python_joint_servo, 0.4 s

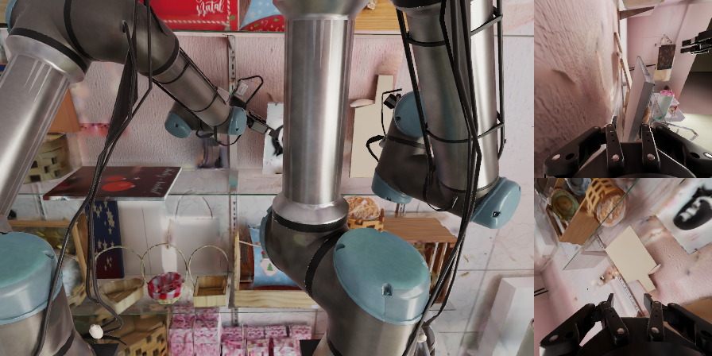R joints 31 -92 149 -223 -56 22, 468 -460 250, 89 -40 -21, 45 74 50, 62. L joints 68 -50 83 -165 -139 225, 706 -135 150, 11 -86 -50, -99 -10 -5, 39. Camera -342 -67 418, 93 -5 -38, -4 -100 2
right.servo_j([0.542, -1.602, 2.600, -3.886, -0.976, 0.391])
right.gripper.move(0.062)
left.servo_j([1.180, -0.864, 1.455, -2.874, -2.422, 3.919])
left.gripper.move(0.039)

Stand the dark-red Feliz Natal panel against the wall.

left.servo_j([1.117, -0.894, 1.557, -3.182, -2.118, 3.492])
left.gripper.move(0.047)
